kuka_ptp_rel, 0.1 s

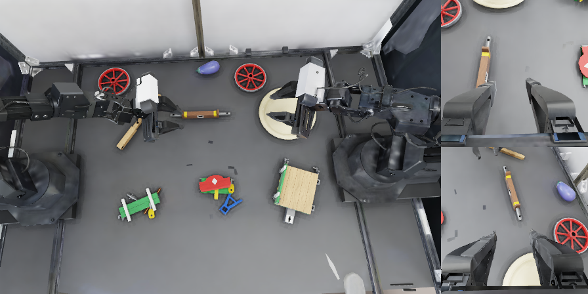R joints -23 -35 54 -2 19 -10, 128 -169 212, 32 73 -61, 95 -28 16, 39. L joints 29 0 44 81 -22 -64, 147 65 120, 4 -79 -61, -100 -6 1, 36. Camera -162 -30 810, 31 -1 -95, -6 -100 -1

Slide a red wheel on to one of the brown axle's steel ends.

R: PTP_REL {A1 -1.18, A2 2.09, A3 -1.50, A4 0.02, A5 1.67, A6 -0.58}
R: GRIP(38.3)
L: PTP_REL {A1 0.65, A2 2.90, A3 -2.54, A4 3.37, A5 -0.38, A6 -2.17}
L: GRIP(36.1)
